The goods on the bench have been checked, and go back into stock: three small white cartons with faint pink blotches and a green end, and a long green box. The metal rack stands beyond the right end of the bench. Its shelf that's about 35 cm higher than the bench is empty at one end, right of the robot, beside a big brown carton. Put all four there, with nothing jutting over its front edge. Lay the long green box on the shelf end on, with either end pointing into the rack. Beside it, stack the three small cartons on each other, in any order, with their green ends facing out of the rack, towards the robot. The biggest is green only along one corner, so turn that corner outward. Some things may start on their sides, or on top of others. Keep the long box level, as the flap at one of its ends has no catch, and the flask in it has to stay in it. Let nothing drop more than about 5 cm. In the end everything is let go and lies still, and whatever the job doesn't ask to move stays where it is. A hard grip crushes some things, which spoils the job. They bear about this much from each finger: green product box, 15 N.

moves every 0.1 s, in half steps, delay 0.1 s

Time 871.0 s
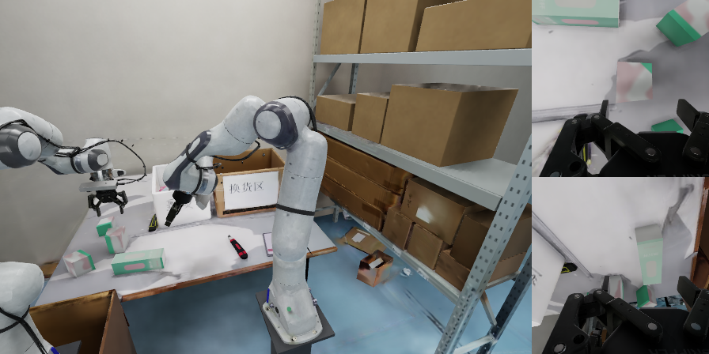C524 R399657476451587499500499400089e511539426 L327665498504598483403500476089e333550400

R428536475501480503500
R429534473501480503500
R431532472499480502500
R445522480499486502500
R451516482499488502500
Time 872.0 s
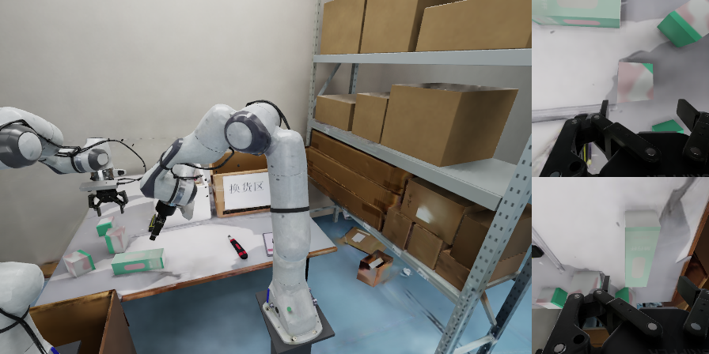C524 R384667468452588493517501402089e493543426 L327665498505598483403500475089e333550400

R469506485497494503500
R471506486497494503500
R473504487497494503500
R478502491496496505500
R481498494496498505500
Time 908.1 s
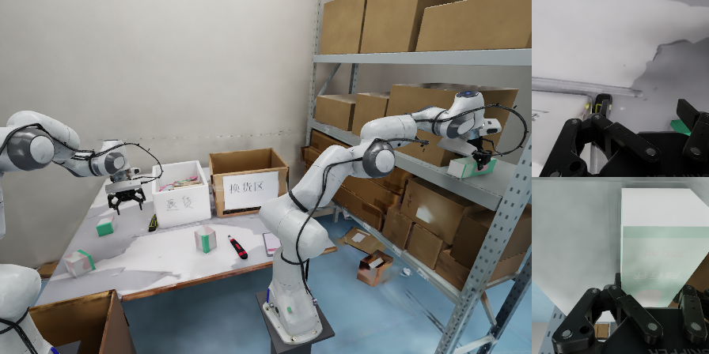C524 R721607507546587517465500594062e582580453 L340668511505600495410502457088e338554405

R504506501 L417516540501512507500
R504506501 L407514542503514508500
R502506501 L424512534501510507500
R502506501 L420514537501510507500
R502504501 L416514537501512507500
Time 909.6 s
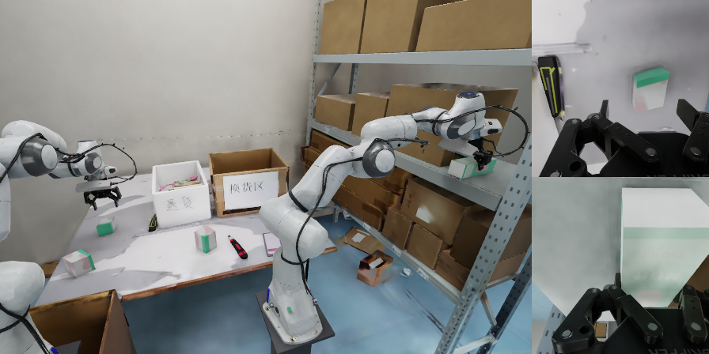C524 R722607507546587518464499593062e582579453 L305672525502600501404502473088e327563415

R502504501 L461506512496504505500
R502504501 L461506510496504505500
R500504500 L464506509496504505500
R500504500 L465506507496504505500
L465508505496504505500
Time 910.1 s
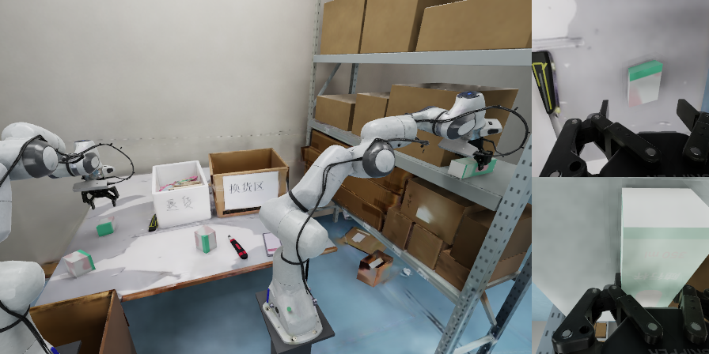C524 R722607507546587519464499593062e582579453 L301672527502600501403502475088e326565416

L471506503496504505500
L475506503496502505500
L480506501496502505500
L485504500496502505500
L486504498496502505500
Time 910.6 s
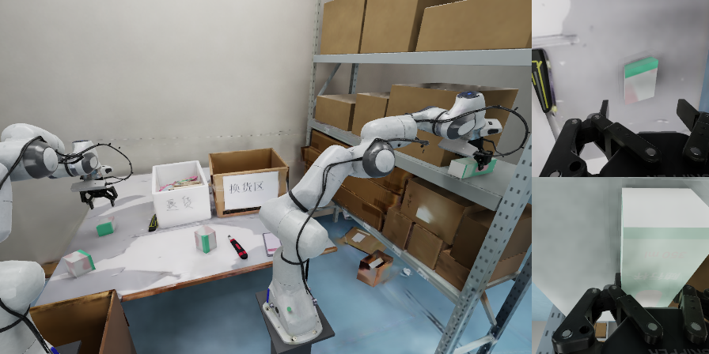C524 R722607507546587519464499593062e582579453 L299673528502600502403502476088e325566417

L486504498496500505500
L487504499
L491504501
L497502501
hold
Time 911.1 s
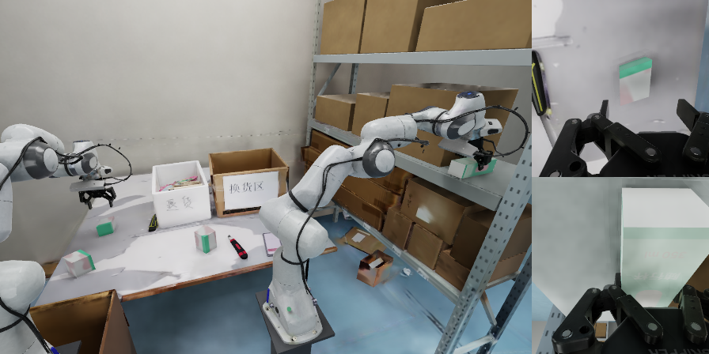C524 R722607507546587519464499593062e582579453 L297673528500600500403500477088e324567418

hold
L504498500
hold
hold
hold
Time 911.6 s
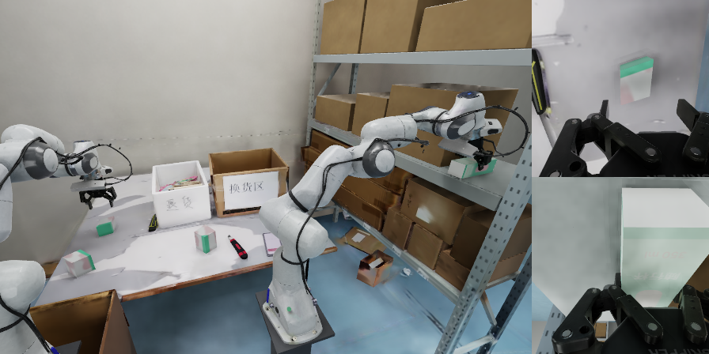C524 R722607507546587519464499593062e582580453 L297673528500600500403500476088e324567418

hold
R500504500497502501521
R500504500497502501521
R502504501499502502520
R502488501501502498507
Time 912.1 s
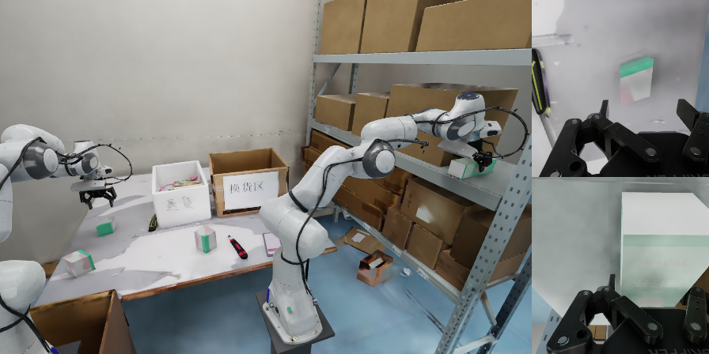C524 R722611508545588517464500593083e583580453 L297673528500600500403500476088e324567418

R500474500
R499470497
R497478497
R495486496
R494496498
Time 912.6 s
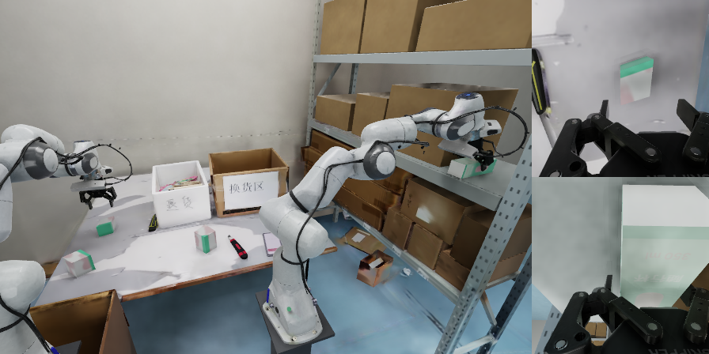C524 R723608508547587517465500594082e584582453 L297673528500600500403500476088e324567418

R493498497
R494500500
R483480495
R473462491
R452432485
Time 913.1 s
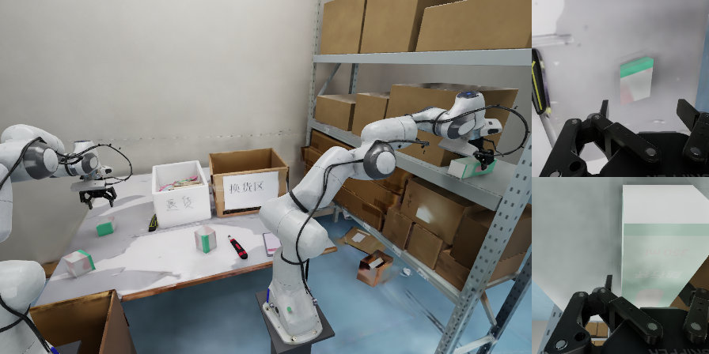C524 R722605507547586518465499594082e582579453 L297673528500600500403500476088e324567418

R435410478
R413398469
R397394461
R388402453492498503500
R380412450492498503500
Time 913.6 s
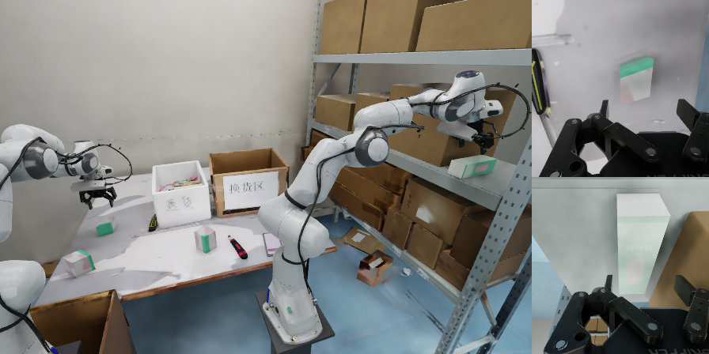C524 R710584504547586520466497594082e572566450 L297673528500600500403500476088e324567418

R388428453494498504500
R399444457495498502500
R430474470
R459498479
R482514486494500500500
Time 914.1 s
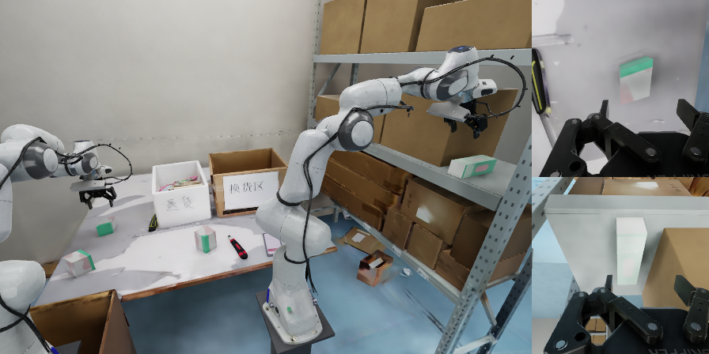C524 R694570498545587521464496593082e558553445 L297673528500600500403500476088e324567418

R497518490492502499500
R503514493493502497500
R502508494491502494500
R503504497493502495500
hold
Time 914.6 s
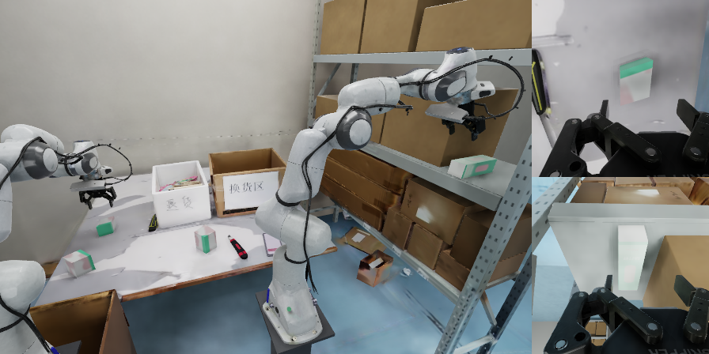C524 R693573497545587518465499594082e556551444 L297673528500600500403500476088e324567418

hold
R501496496
R500496496
hold
hold
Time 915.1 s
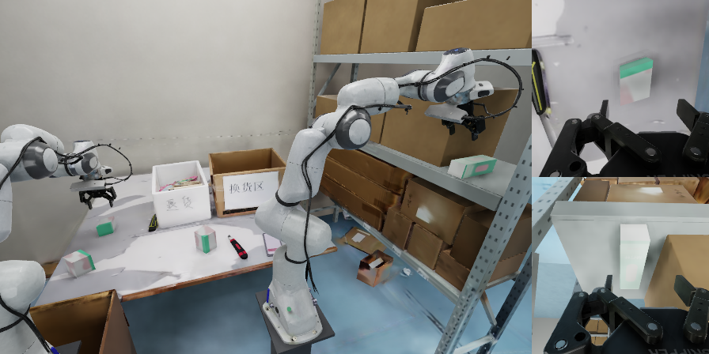C524 R694572497546587517465500594082e556551444 L297673528500600500403500476088e324567418

hold
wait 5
R479506509500498500507
R456510517501496498507
R430518528503496499506
R407522532504494501500
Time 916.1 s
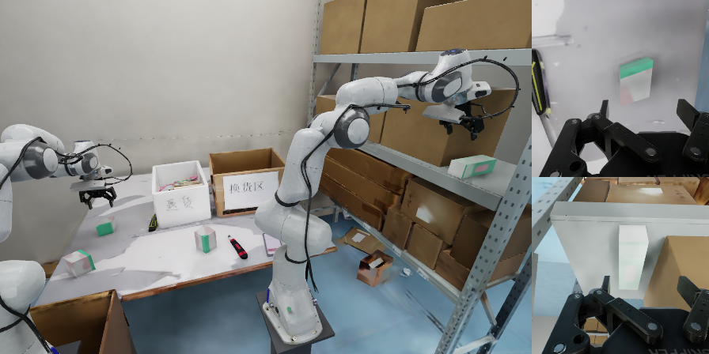C524 R691574499548586516465502593089e552549442 L297673528500600500403500476088e324567418

R397522530506494502500
R394524526506492502500
R395524525506492502500
R395524525504492501500
R417518518504494501500
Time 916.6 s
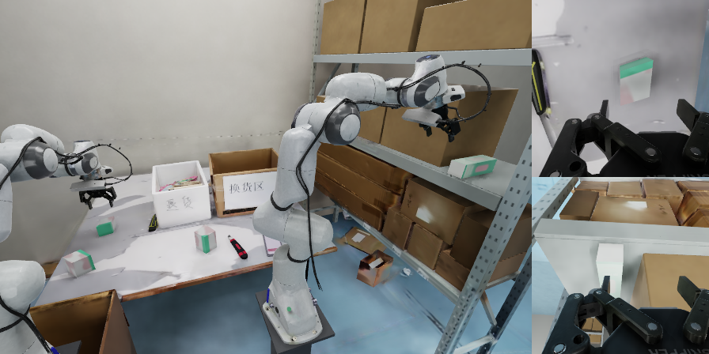C524 R674578506547586519461502592089e541543434 L297673528500600500403500476088e324567418

R419516519504496500500
R420516517504496500500
R415518519
R428514514504496500500
R426512513
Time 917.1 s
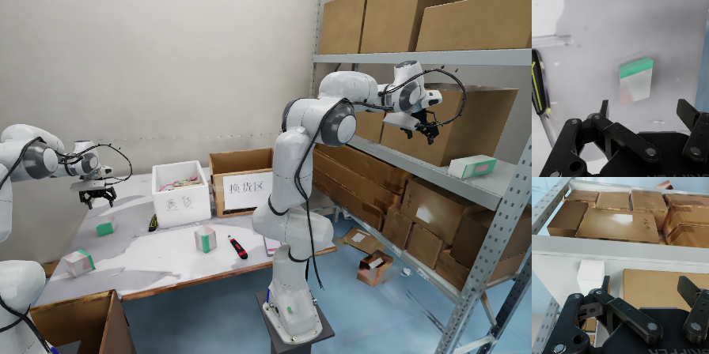C524 R660582511547586521458501591089e535540425 L297673528500600500403500476088e324567418

R424512512504496500500
R418514516
R433510512
R431510511503498499500
R431510511
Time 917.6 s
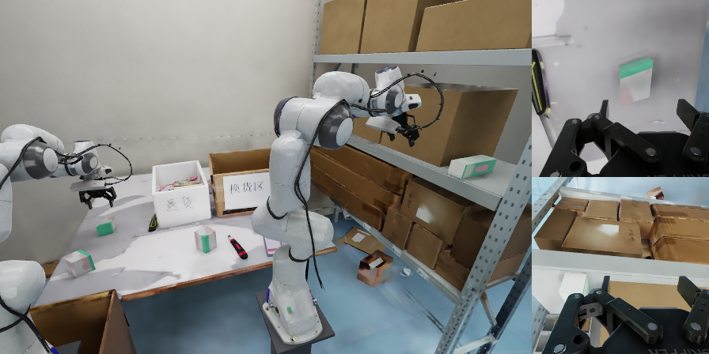C524 R644586517546586523455500589089e529539417 L297673528500600500403500476088e324567418

R423514514503498499500
R438510509
R435510511503498499500
R435510511
R428512514503500499500
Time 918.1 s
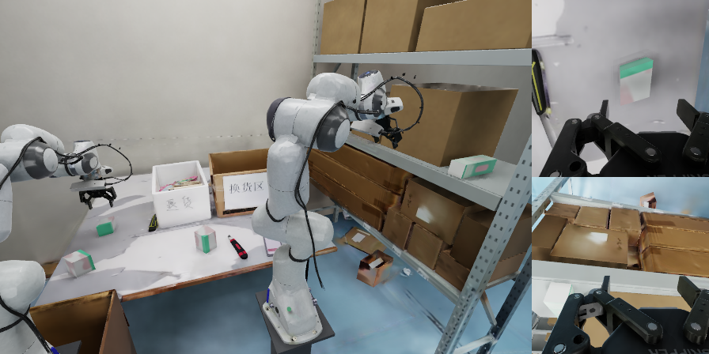C524 R630589522546585525451501587089e526539412 L297673528500600500403500476088e324567418

R442508509
R441508508503500499500
R439510508503500499500
R429512510503500499500
R444508505
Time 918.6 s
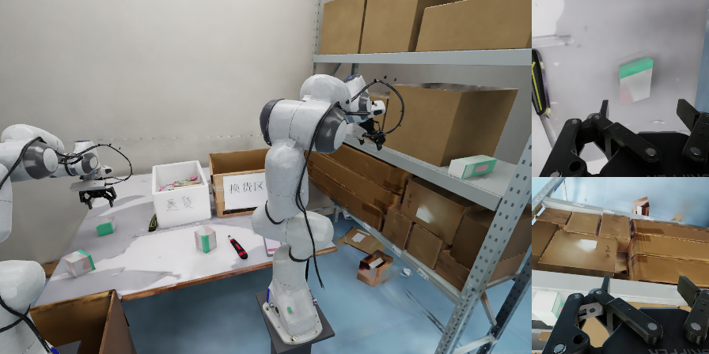C524 R615593527546585527449501586089e522539408 L297673528500600500403500476088e324567418

R440508504503500499500
R438510503
R431514505503500497500
R445510502e490506472
R442510500504500500500e490506470
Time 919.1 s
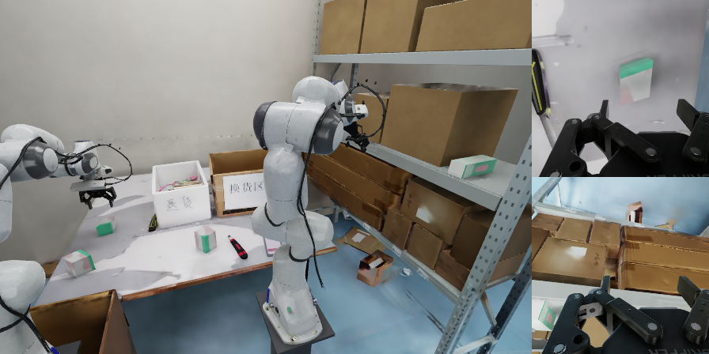C524 R600597531546584529446501584089e519539404 L297673528500600500403500476088e324567418

R438510499
R431512500504500500500
R447508498
R443510496503500499500
R441512496
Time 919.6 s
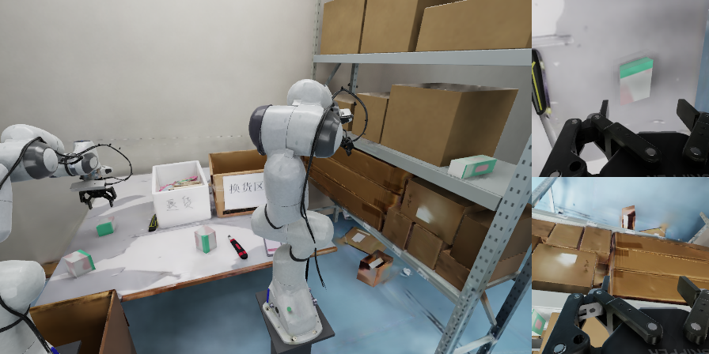C524 R586601533545584531444500583089e517540400 L297673528500600500403500476088e324567418

R432514496503500499500
R446508495
R444508495
R441510491503502499500
R432512492503500497500
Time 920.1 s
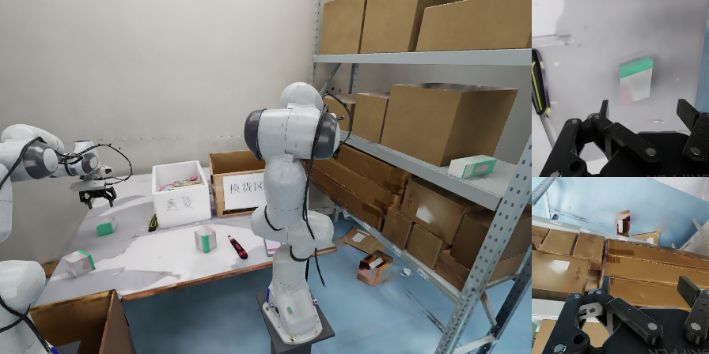C524 R571606533545583532441501581089e515541396 L297673528500600500403500476088e324567418

R447508492
R445508491
R442510489504502500500
R433512490504500500500
R446508489
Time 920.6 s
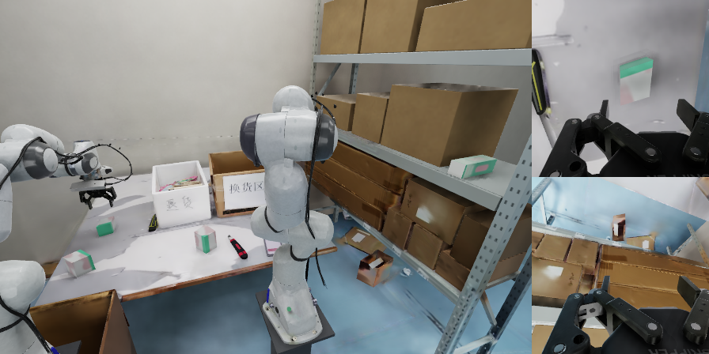C524 R557611533545583534439501579089e513543393 L297673528500600500403500476088e324567418

R444508488
R441508485504502500500
R432512486504500500500
R445508486
R444508484
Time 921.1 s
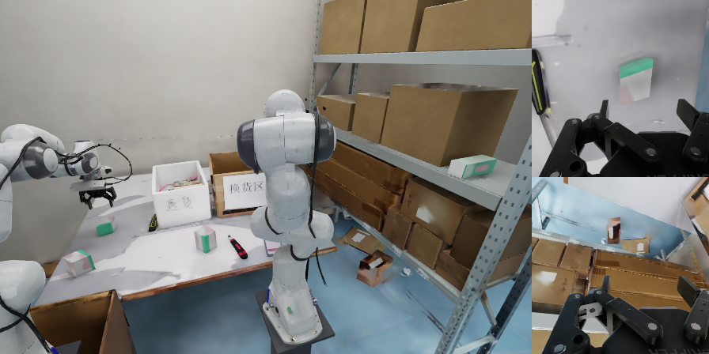C524 R542616531545582536436501577089e512544390 L297673528500600500403500476088e324567418

R440510482504502501500
R429514482504500501500
R442508483
R439510480
R435510478503502503500
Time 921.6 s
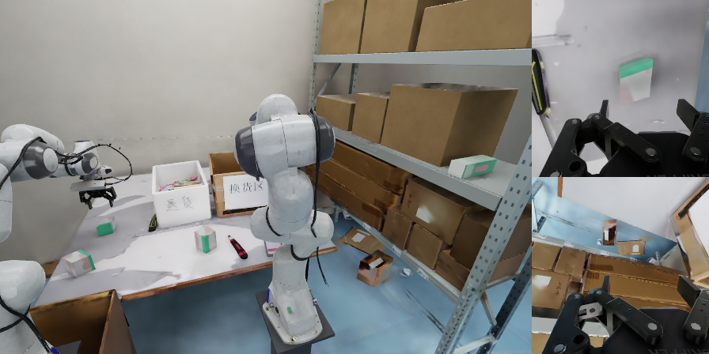C524 R530621528546580538434502575089e511545387 L297673528500600500403500476088e324567418

R426514475
R438510477502502505500
R435510474501504507500
R434512471501504507500
R425514467501504507500
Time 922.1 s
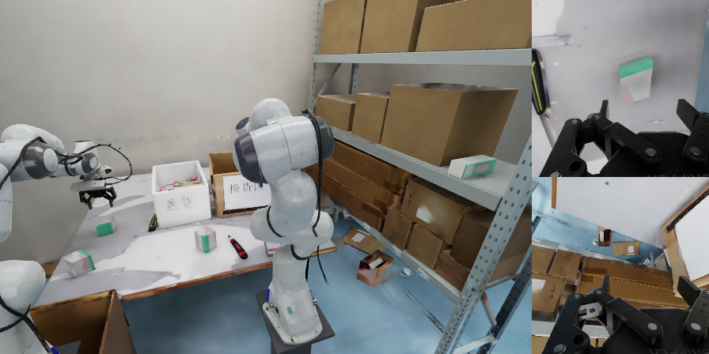C524 R517626525545579541432501573089e511546385 L297673528500600500403500476088e324567418

R437510470500504506500
R435510468500504506500
R434512465498504506500
R425516461499504504500
R438510466499504504500
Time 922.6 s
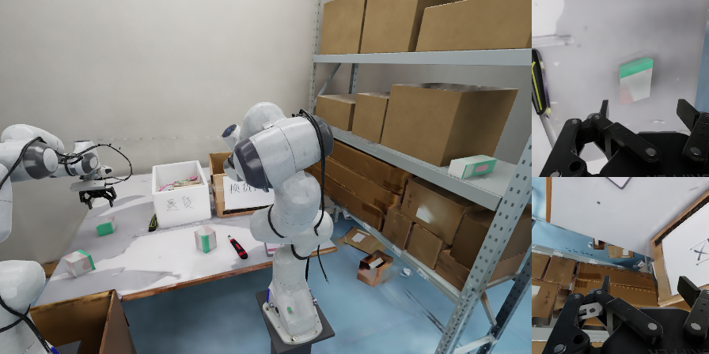C524 R504631521544579543430501571089e511547383 L297673528500600500403500476088e324567418

R436512466498504506500
R433514464498504506500
R424518459498504506500
R436514466498506506500
R433516464498506506500
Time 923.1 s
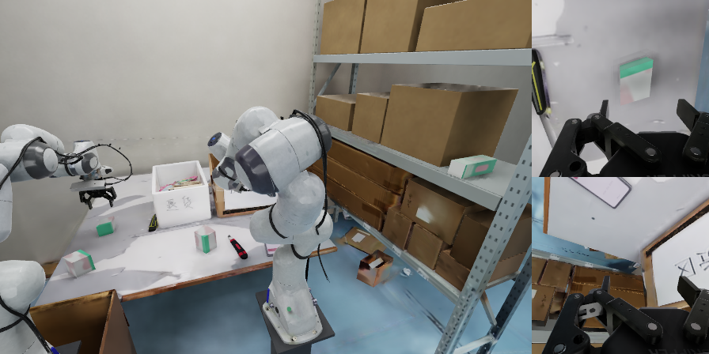C524 R490636514544577546427500569089e511548381 L297673528500600500403500476088e324567418

R428520465495506507500
R417526460495504507500
R427522466493504506500
R423526467493504506500
R417530466491504507500
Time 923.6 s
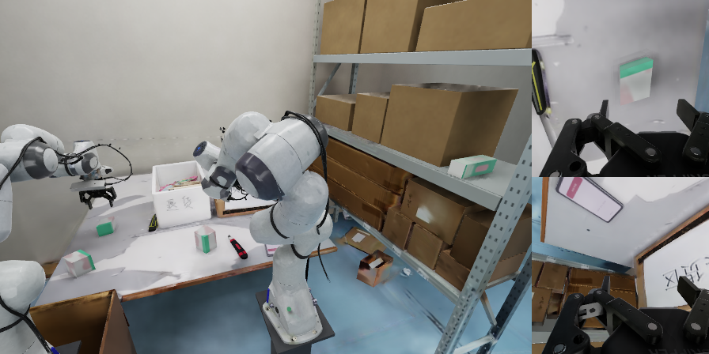C524 R480640508544575549426499567089e510548380 L297673528500600500403500476088e324567418

R405534462491504507500
R416528468488506508500
R409528468488506508500
R406528466488506508500
R396532463488506508500
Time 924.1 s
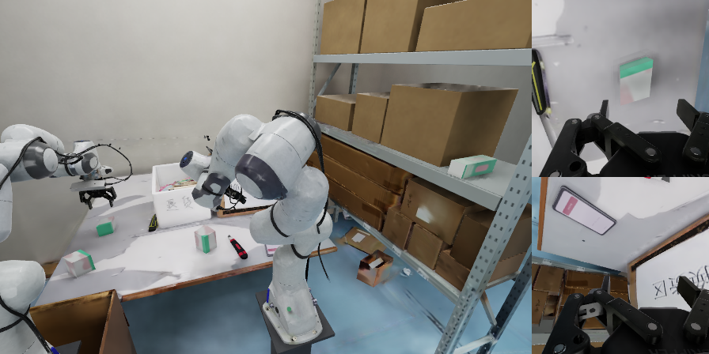C524 R468645502543574552424499565089e508548382 L297673528500600500403500476088e324567418

R409528468488506508500
R409528468486506507500
R409528470487506506500
R401530469489506506500e457484569
R413524476489506506500e461484564
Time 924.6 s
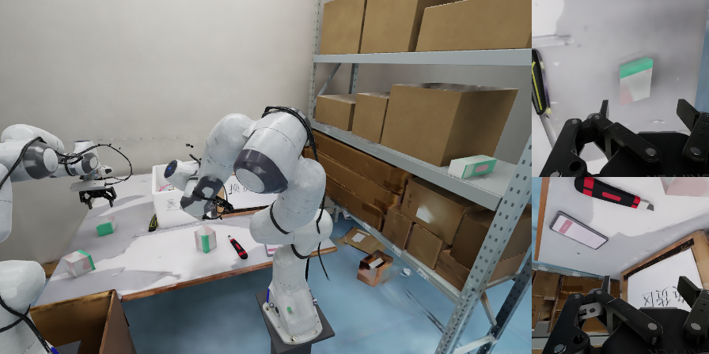C524 R455652494541574553422498563089e505546387 L297673528500600500403500476088e324567418

R411524475489506506500
R407524473490506504500
R399526468490506504500
R411520475490506504500
R406518475489506506500
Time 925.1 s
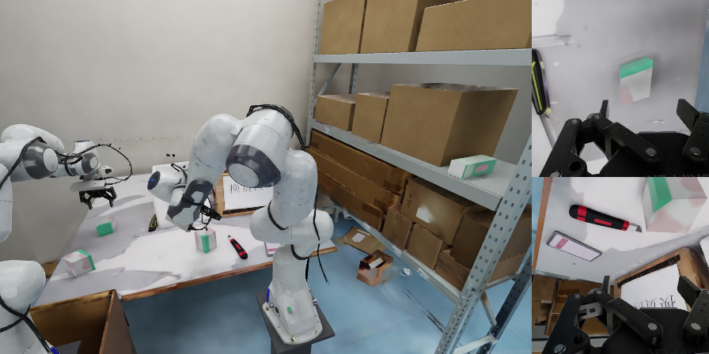C524 R442658488541574554421499561089e498546393 L297673528500600500403500476088e324567418

R405514479489504506500
R405514479489504506500e457498565
R409508479490506509500e456506540
R429494489493506508500
R438488488493508508500
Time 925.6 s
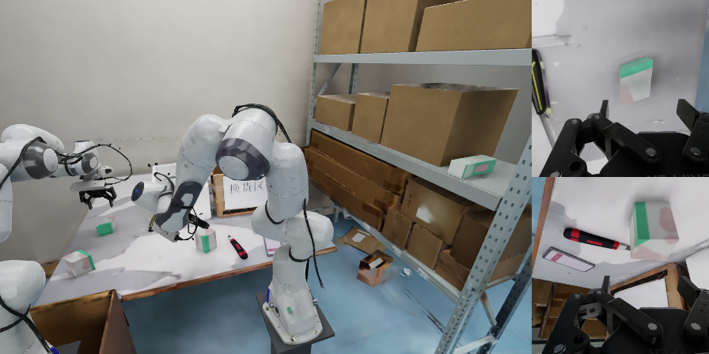C524 R431664483540574554419500559089e491546400 L297673528500600500403500476088e324567418

R444486488493508508500
R444486488493510508500
R448486490495510507500
R451484493495510507500
R452482496498508506500
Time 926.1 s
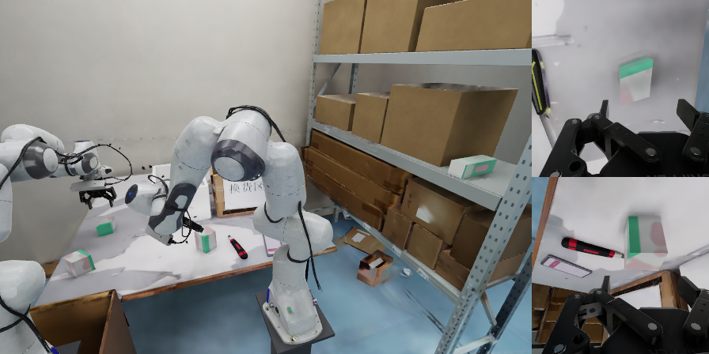C524 R426667480539576553419501558089e488547400 L297673528500600500403500476088e324567418

R453480498498508506500
R451480499498508506500
R454480501498508506500
R457478504499508504500
R461476506499508504500
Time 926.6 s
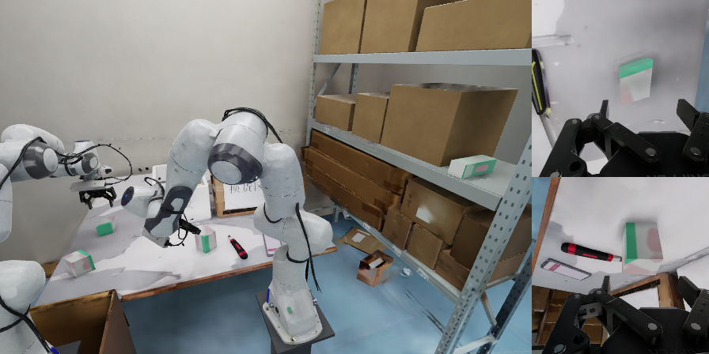C524 R424668479539575553419500558089e486548399 L297673528500600500403500476088e324567418

R465476505496508505500
R465476505496508505500
R466476504496508505500
R466476504496506505500
R471480503497504503500
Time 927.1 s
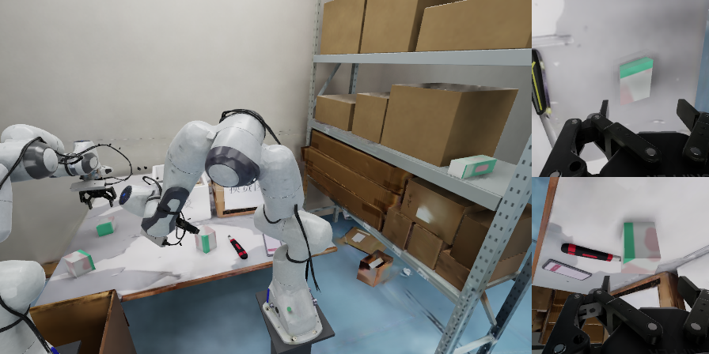C524 R422666480540576552421500561089e484549398 L297673528500600500403500476088e324567418

R480488501
R492496499
R498500499
hold
hold
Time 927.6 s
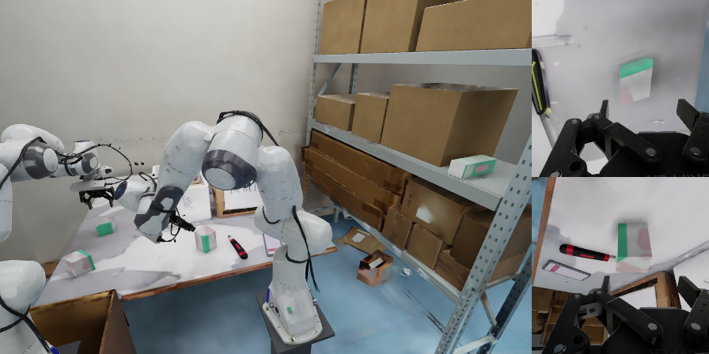C524 R419665480540576551421500561089e482551398 L297673528500600500403500476088e324568418

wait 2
R508520507 L501524498
R512538513 L500548496
R520564525 L500576496500502500500
R523582533 L500594496
R520576532 L500582496
R524578538 L499580497
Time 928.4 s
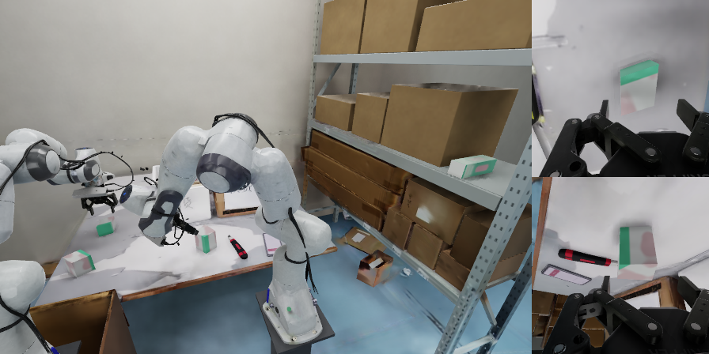C524 R423673483541577549422501563089e478553398 L298685527500600500403500476088e323571420

R522572537 L498570499
R514558529e464532483 L498550499
R515552528e468528487 L500544500
R511544522502496505500 L499536502
R510540519502496505500 L499530502
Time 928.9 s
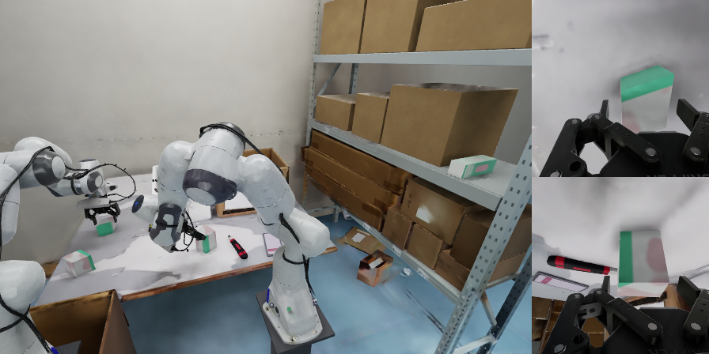C524 R427684490542576550422502563089e471559396 L298697527500600500403500476088e323575424

R506530511500496506500 L499522502
R505526509500496506500 L499516502
R501522507498496506500 L499512504
R500522504498496506500 L499510504
R500522504498496506500 L499510504
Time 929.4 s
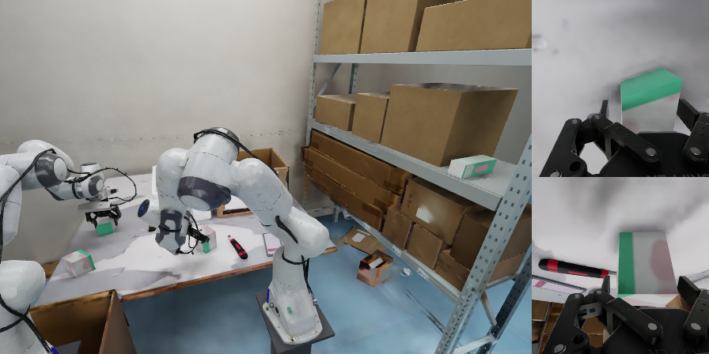C524 R430688492542575550422502563089e467562396 L298700526500600500403500476088e322577425

R499518504500496506500 L499508504
R499518504500496506500 L499506504
R499518502500496506500 L499504504
R497516501500496506500 L499502504
R496512499500496506500 L499500504
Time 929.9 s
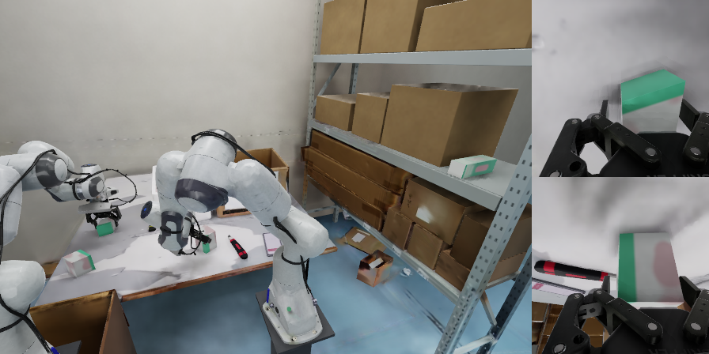C524 R431691494542575551422502563089e466563397 L298701526500600500403500476088e322578425

R494508498497496507500 L499500504
R491506494497496507500
R491506494497496507500
R492506493497496507500
R490506492499496508500
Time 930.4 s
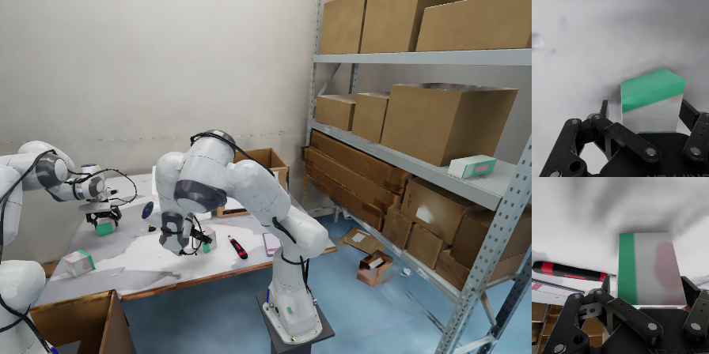C524 R431691495541575551422501562089e465564397 L298701527500600500403500476088e322578425

R495504491498498506500
R497502490
R499500491
R499498493
R499498493
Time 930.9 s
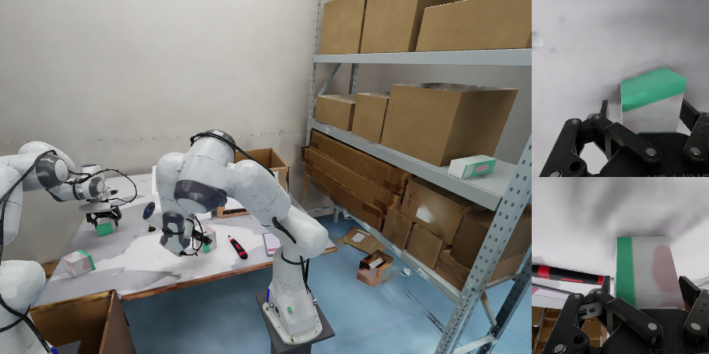C524 R430692495539576551421500561089e465564397 L298701527500600500403500476088e322578425

R499496493
R499496493
R500496494
R502496494
R503498497
R503498499
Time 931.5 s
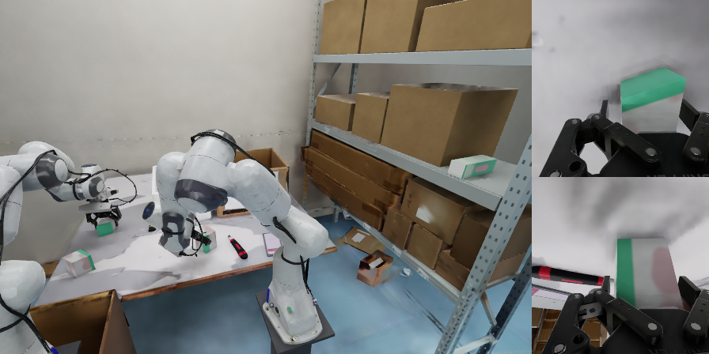C524 R430692494539577551421500561089e466563397 L297701527500600500403500476088e322578425

hold
hold
R501498503
R503498503
R501498503
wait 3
R502498501503500499460 L501498498498500499460
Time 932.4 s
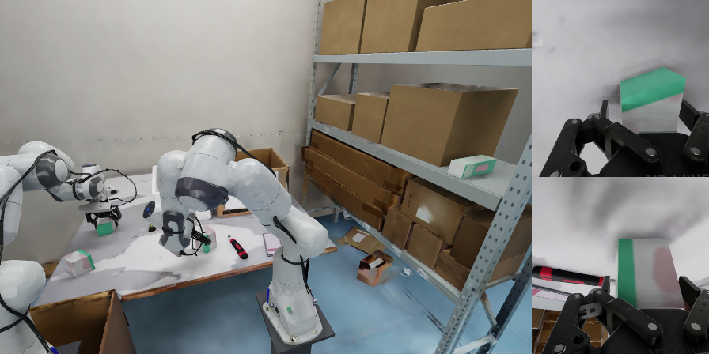C524 R430692494539577550421500561089e466563397 L297701527500600500403500476088e322578425

R502498501503500499460 L501498498498500499460
R500498500503500499460 L501498498498500499460
R500498500503500499460 L500500500500500500460
R501500503501498498460 L500500500500500500460
R501500503501498498460 L500500500500500500460
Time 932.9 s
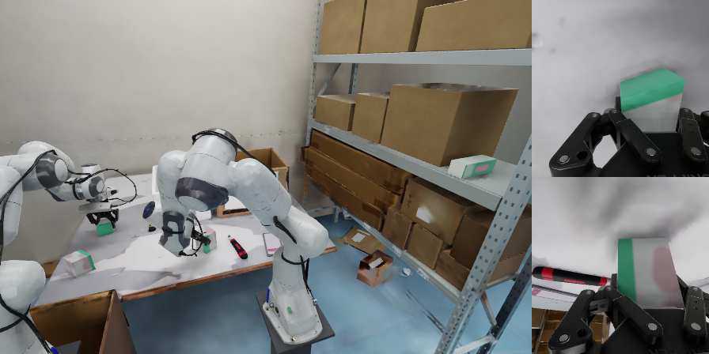C524 R430692493539577550421500562071e466562397 L298701527500600499403500476058e322578425

L500500500500500500460
hold
R500452504 L500476500
R500406504 L500452500
R522370498500502500490 L509412499
R544356487497506503490 L517378494500502500490
